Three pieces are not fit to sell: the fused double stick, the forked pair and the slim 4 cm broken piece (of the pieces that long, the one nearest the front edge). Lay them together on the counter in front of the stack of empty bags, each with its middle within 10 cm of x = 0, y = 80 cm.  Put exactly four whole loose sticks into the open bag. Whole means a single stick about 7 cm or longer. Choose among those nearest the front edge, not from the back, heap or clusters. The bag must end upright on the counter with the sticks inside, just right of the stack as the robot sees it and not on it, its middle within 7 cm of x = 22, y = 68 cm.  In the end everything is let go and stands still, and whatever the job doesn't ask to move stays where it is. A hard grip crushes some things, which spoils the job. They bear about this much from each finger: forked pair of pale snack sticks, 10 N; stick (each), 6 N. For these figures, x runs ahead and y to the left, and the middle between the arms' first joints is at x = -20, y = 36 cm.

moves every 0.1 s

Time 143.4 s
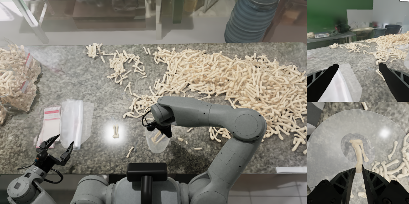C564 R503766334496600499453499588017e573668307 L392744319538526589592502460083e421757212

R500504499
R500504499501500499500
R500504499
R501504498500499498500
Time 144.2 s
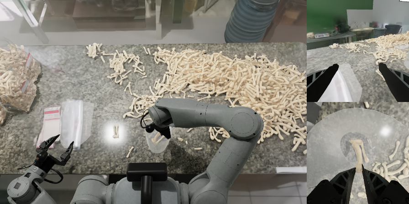C564 R503768334499600500452500588017e571668309 L392744319538526589592502460083e421757212

R500503500
R501502500
R501502500501500499517
R501502499501500499517
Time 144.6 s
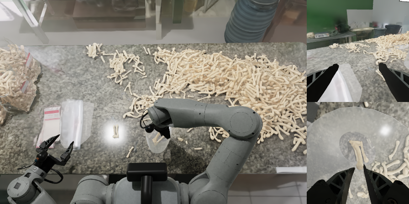C564 R502769334499600501452499588028e570668309 L392744319538526589592502460083e421757212

R501501498500500500509
hold
hold
hold
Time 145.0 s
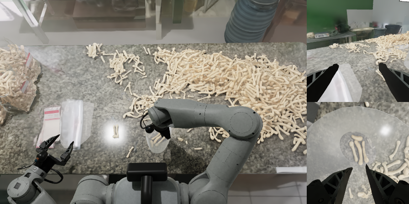C564 R503769334499600501452499588032e571668309 L392744319538526589592502460083e421757212

hold
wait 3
R500487500496500505500
R499473499493500511500
R501465504494504514500
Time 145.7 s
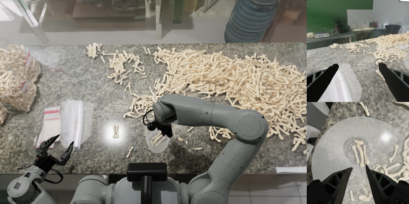C564 R503762332489599493452501588032e577668305 L392744319538526589592502460083e421757212

R502465503493506515500
R505467504494508516500
R507469504495510515500
R512470505495511514500
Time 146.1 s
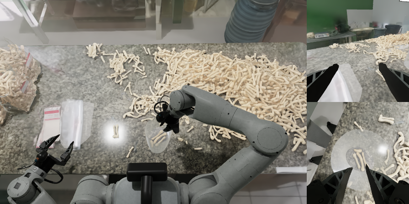C564 R505749333466593486464501593032e590673296 L392744319538526589592502460083e421757212

R516471507496511514500
R525472511498513513500
R533474514498515511500
R536474515498516511500
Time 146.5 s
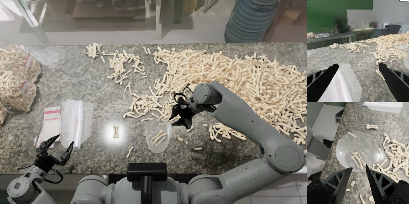C564 R516738337448585490482501598032e602680283 L392744319538526589592502460083e421757212

R538474516499516511500
R539474516500516511500
R539474517501516511500
R538474516501515511500
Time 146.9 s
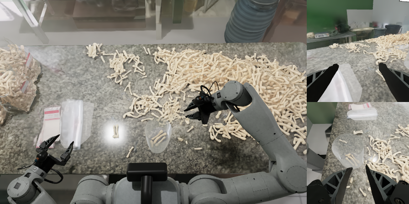C564 R532728343434575503505501600032e609690271 L392744319538526589592502460083e421757212

R539474516502515511500
R540474517503516510500
R540473516503516510500
R539472516504516511500
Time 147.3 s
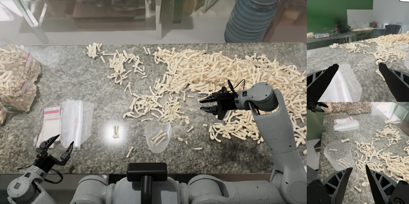C564 R548718350426564521528500596032e612698262 L392744319538526589592502460083e421757212

R539473516504516511500
R533477513504513509500
R527481511504510506500
R515489506502505503500
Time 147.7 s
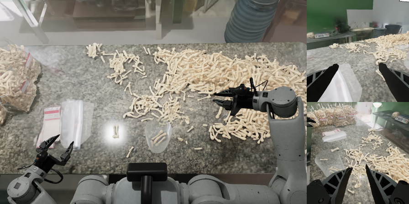C564 R560710355424554536543500590032e612704258 L392744319538526589592502460083e421757212

R505495502
R501498500
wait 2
R501498500
hold
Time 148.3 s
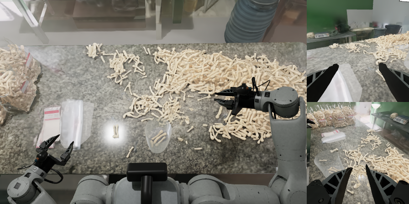C564 R561709355424553537544500590032e612704257 L392744319538526589592502460083e421757212

hold
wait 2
L503502505499500500500
L505504510498500501500
L507504513e491492494
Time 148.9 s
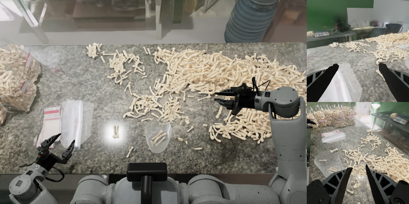C564 R561709355424553537544500590032e612704257 L393745322537527589592502461083e420757212

L508504513498500502500e490490493
L509506509496501502500
L508505510497501501500
L507505512
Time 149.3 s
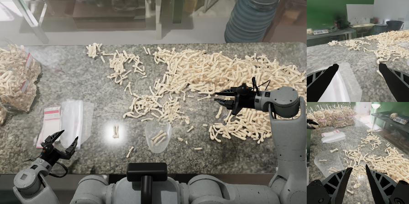C564 R561709355424553537544500590032e612704257 L395748327537531587592502460083e417755211

L507504513498500501500
L507503513
L508503513498501502500
L507504513
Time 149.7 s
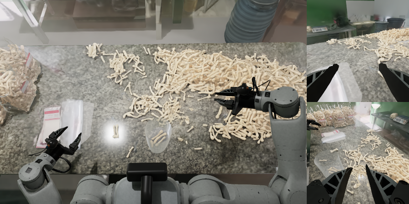C564 R561709355424553537544500590032e612704257 L398750332536535587592502460083e414756213

L507503513498501502500
L507503512
L507503512498500501500
L507504512
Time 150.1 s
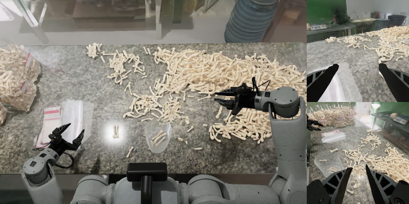C564 R561709355424553537544500590032e612704257 L400751337536538585592502461083e412756216

L508503513498501502500
L507503513
L507502513499500502500
L507504513498500501500
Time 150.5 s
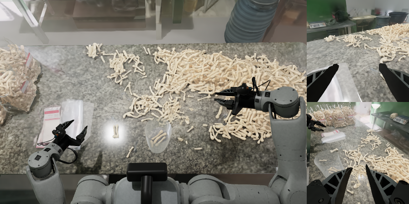C564 R561709355424553537544500590032e612704257 L403753342535541584592503461083e409757219

L508503513498501501500
L507503513498500501500
L506504513498500501500
L507504513498500502500e488496507
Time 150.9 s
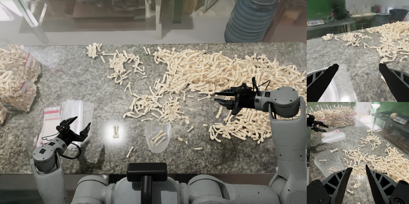C564 R561709355424553537544500590032e612704257 L405755347534544583592503461083e406757223

L506504513e488495507
L508505511498501501500
L507504512497501501500
L507503513
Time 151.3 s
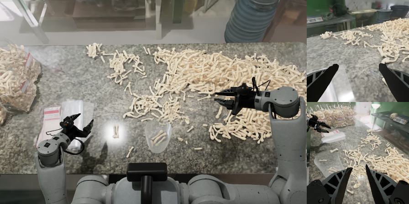C564 R561709355424553537544500590032e612704257 L408757352534547581592503460083e402756227

L506503513498500501500
L506504512497500501500
L506503513
L506504513498500502500
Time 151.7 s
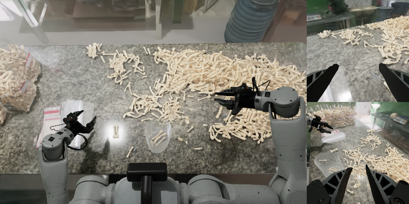C564 R561709355424553537544500590032e612704257 L410759357533550580592503460083e399756232

L506504513e488494511
L507502513498500501500e487493511
L507505512497500501500
L507504513498500501500
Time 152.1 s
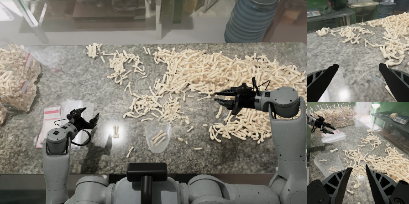C564 R561709355424553537544500590032e612704257 L413761362532554578592503461083e395755237

L507503513498501501500
L506503513498501502500e490494513
L506503513e490493513
L507505512498500501500
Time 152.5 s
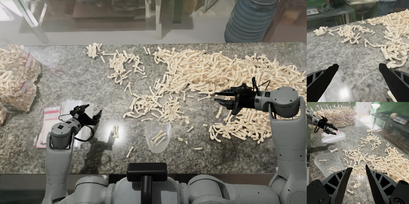C564 R561709355424553537544500590032e612704257 L416763367531556577592503460083e392754242

L507505512497500501500
L507502513
L507502513498500501500
L506504512e490491515
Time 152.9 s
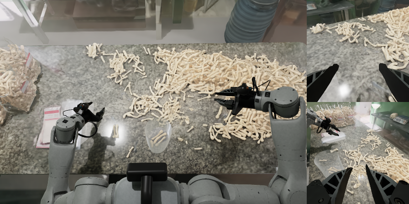C564 R561709355424553537544500590032e612704257 L419765372530559575592502461083e391754249

L506502513498500501500e489489515
L506505512497500502500
L507503513498500502460
L507503513498500501460
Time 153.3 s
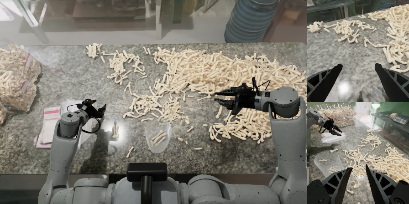C564 R561709355424553537544500590032e612704257 L421767377529563572592503461059e389751255

L507503513498500501465e493491516
L507503512498500501484e491488516
L505503512498500502494
L506503513498500502500
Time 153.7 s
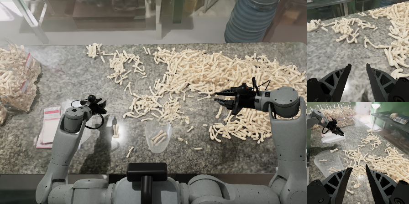C564 R561709355424553537544500590032e612704257 L424769382528566570592503461034e387748262

L507503513498500501500
L506503512498500501500
L506503512498500501500e494487517
L506503512497500502500e495487518
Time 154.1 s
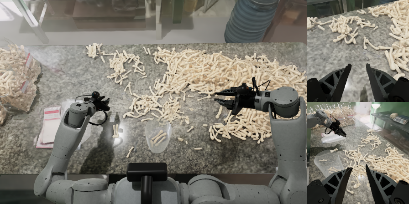C564 R561709355424553537544500590032e612704257 L427771386527569567592502461034e385745268

L505503512498500502500
L507502513498500501500
L508504513497500501500e499490518
L507503513
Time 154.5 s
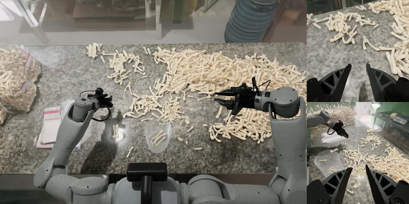C564 R561709355424553537544500590032e612704257 L430774391526572564592502461034e386741275

L505501513499500502500
L508503512498500501500e502490518
L509503512497500501500
L506502513498499502500
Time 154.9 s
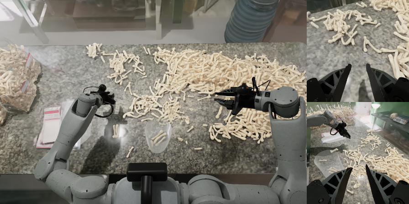C564 R561709355424553537544500590032e612704257 L432776396524575562592503461034e387739282

L509502513498500501500
L510504511497500500500
L508503512497500501500
L508503512
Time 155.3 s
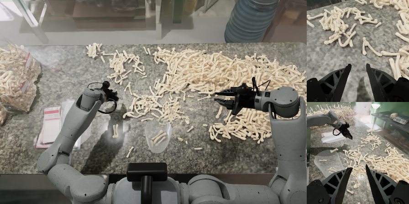C564 R561709355424553537544500590032e612704257 L436778400523577559592502461034e389736289

L508503513498500501500
L509504512497500501500e507490518
L509503512497500501500
L508502513
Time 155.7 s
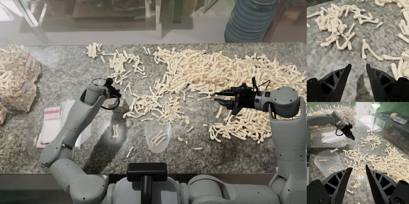C564 R561709355424553537544500590032e612704257 L439780405522580556592502461034e392733295

L510503511498500501500
L510505511497500501500e509488517
L509503512497500501500
L507502513498499502500
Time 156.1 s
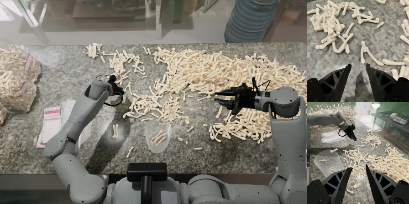C564 R561709355424553537544500590032e612704257 L442783409521583552592501462034e396730302

L510503512498500501500
L510505511497500501500e512486516
L508504511497500501500e511483517
L507501513498500502500
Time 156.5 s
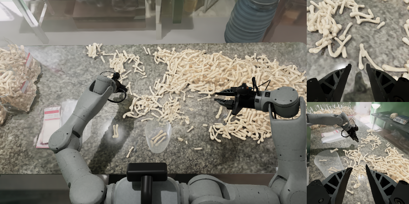C564 R561709355424553537544500590032e612704257 L445785413519585549593501462034e401726308

L509502513498500501500
L510504511498500501500
L508504510498500501500e515486514
L508503508497500501500e514483513
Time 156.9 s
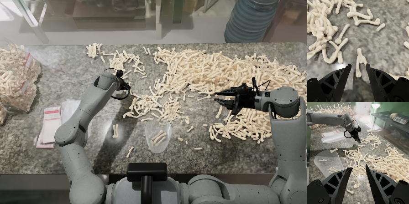C564 R561709355424553537544500590032e612704257 L448788417518587545593500462034e408723313

L504500509
L506500509499500501500
L505503507
L506501506499500501500
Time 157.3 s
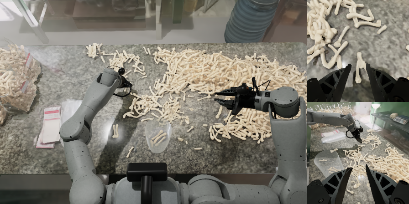C564 R561709355424553537544500590032e612704257 L450788420517588544593500463034e413720317

L504501504e508488506
L504500504e508487506
L499499506499500502500
L503500505
